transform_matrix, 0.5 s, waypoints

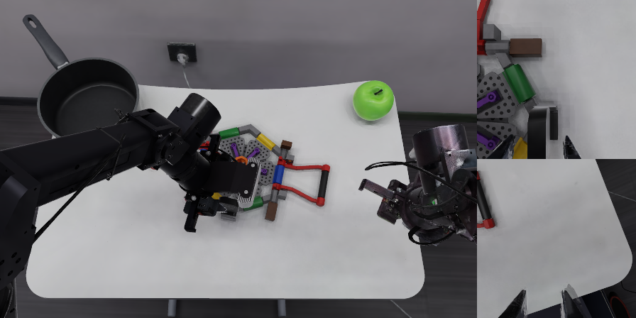R 240 -274 153, 21 3 -98, -44 -89 -11, 23. L 296 -1 75, -11 -46 -88, -97 24 0, 32. Camera 19 -13 841, 42 -2 -91, 0 -100 2
right matrix: 0.876 -0.436 0.206 0.240 -0.450 -0.893 0.025 -0.274 0.173 -0.115 -0.978 0.153; gripper: 0.023
left matrix: -0.218 -0.970 -0.112 0.296 -0.853 0.245 -0.462 -0.001 0.475 -0.005 -0.880 0.075; gripper: 0.032

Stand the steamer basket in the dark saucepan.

right matrix: 0.877 -0.435 0.205 0.240 -0.449 -0.893 0.025 -0.274 0.172 -0.114 -0.978 0.153; gripper: 0.024
left matrix: -0.201 -0.973 -0.109 0.294 -0.861 0.229 -0.455 -0.011 0.468 0.003 -0.884 0.051; gripper: 0.033
